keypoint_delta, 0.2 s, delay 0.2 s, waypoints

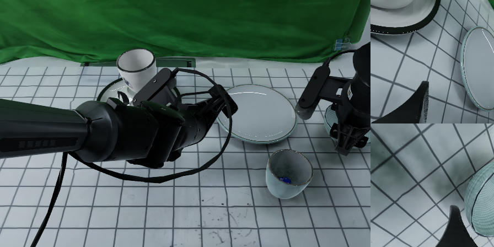R 300 426 367, 24 94 26, 51 -35 79, 42. L 38 421 383, 34 66 67, 73 -63 25, 98. Camera 505, 1 74 67, 100 -1 0

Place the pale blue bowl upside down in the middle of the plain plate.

R510533509504498500500502493 L500500500503497501496501499
